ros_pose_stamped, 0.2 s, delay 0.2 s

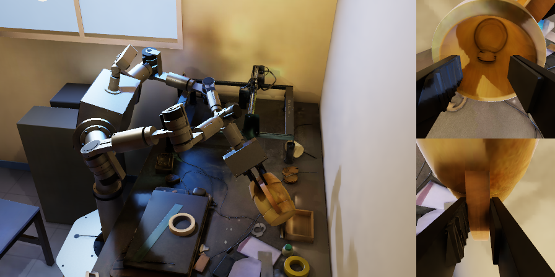R 584 -254 218, 56 -25 -79, 82 32 48, 19. L 584 -168 162, 51 -68 -53, -75 -66 12, 53. Camera 510 -1498 1265, -9 82 -56, 99 10 0
right_pose: {position: {x: 0.5836, y: -0.2544, z: 0.2178}, orientation: {x: 0.578, y: 0.749, z: 0.076, w: 0.314}}
right_gripper: {position: 0.0189}
left_pose: {position: {x: 0.5836, y: -0.1684, z: 0.1622}, orientation: {x: 0.808, y: -0.334, z: 0.420, w: 0.245}}
left_gripper: {position: 0.0530}

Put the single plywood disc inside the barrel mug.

right_pose: {position: {x: 0.5835, y: -0.2544, z: 0.2179}, orientation: {x: 0.579, y: 0.749, z: 0.076, w: 0.313}}
right_gripper: {position: 0.0000}
left_pose: {position: {x: 0.5766, y: -0.1566, z: 0.1674}, orientation: {x: 0.810, y: -0.331, z: 0.416, w: 0.246}}
left_gripper: {position: 0.0534}
